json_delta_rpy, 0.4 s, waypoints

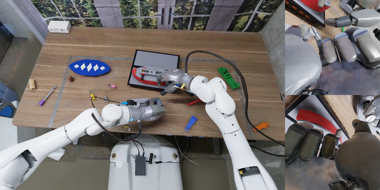R 496 -92 114, -14 22 -96, -99 -11 12, 32, tips -68 -143 227, -67 -186 228, -31 -144 132, -12 -150 120, 3 -158 114. L 450 -61 88, 91 -20 -36, -19 -98 4, 16, tips -63 152 219, -63 177 220, -29 146 128, -12 151 120, 5 160 111. Camera 121 -9 855, 42 1 -91, 0 -100 -2

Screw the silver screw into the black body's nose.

{"right": {"position": {"x": 0.1, "y": 0.1, "z": 0.1}, "rotation": {"roll": 0.0, "pitch": 0.0, "yaw": -0.1}, "grip": 0.32, "thumb": {"thumb_x": -0.1, "thumb_y": 0.1, "thumb_z": 0.0}, "index": {"index_x": -0.1, "index_y": -0.2, "index_z": 0.0}, "ring": {"ring_x": 0.0, "ring_y": 0.0, "ring_z": 0.1}}, "left": {"position": {"x": 1.5, "y": -1.8, "z": -2.4}, "rotation": {"roll": -0.3, "pitch": -0.2, "yaw": -0.1}, "grip": 0.00, "thumb": {"thumb_x": 0.1, "thumb_y": 0.0, "thumb_z": 0.0}, "index": {"index_x": 0.1, "index_y": -0.1, "index_z": 0.0}, "ring": {"ring_x": 0.0, "ring_y": 0.0, "ring_z": 0.1}}}
